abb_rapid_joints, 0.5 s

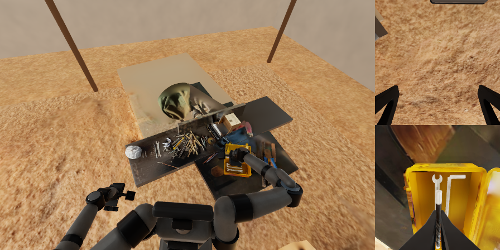R joints -66 66 -77 -105 4 32 -59, 403 -290 82, -1 1 -100, 100 -8 -1, 5. L joints -93 132 -110 -133 -20 -3 -64, 125 370 140, 1 0 -100, -100 0 -1, 89. Camera -117 -14 1102, 64 3 -77, 6 -100 1
T_ROB_R: MoveAbsJ [-66.1,66.1,-77.0,-105.2,4.3,31.8,-59.2], vmax, fine, tool0;
T_ROB_R: g_MoveTo 4.7;
T_ROB_L: MoveAbsJ [-93.3,131.5,-110.3,-133.5,-20.1,-3.1,-64.3], vmax, fine, tool0;
T_ROB_L: g_MoveTo 89.2;

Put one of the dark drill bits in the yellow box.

T_ROB_R: MoveAbsJ [-61.7,65.5,-77.1,-101.4,2.8,28.8,-55.8], vmax, fine, tool0;
T_ROB_R: g_MoveTo 0.0;
